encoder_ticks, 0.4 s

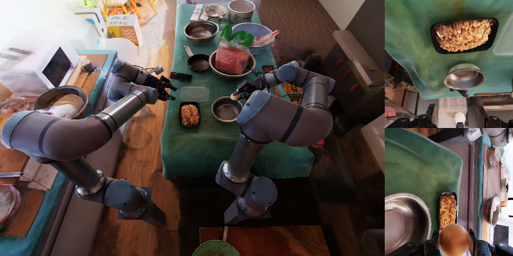R joints 58 -80 99 -72 -47 -47, 512 -253 604, 0 81 -59, 0 59 81, 42. L joints 75 -84 111 -134 -142 73, 499 88 646, -4 -81 -58, 100 -8 4, 60. Camera -194 -15 1405, 53 1 -85, -1 -100 -2
2710,1137,3179,1224,1513,1518,42,2898,1097,3311,519,434,2875,60

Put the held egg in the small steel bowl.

2844,1088,3277,1115,1637,1636,25,2746,1191,3327,162,466,2548,60
